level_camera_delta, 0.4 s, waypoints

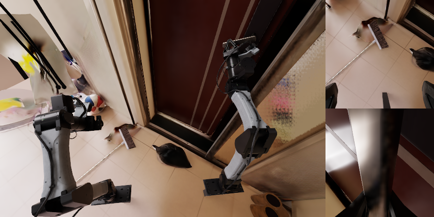R 335 289 652, -3 -47 88, 61 69 39, 24. L -366 539 338, -4 87 49, 100 -1 10, 98. Camera 1242, -1 78 63, 100 1 0

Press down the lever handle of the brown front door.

R512496519507509520539 L500500500
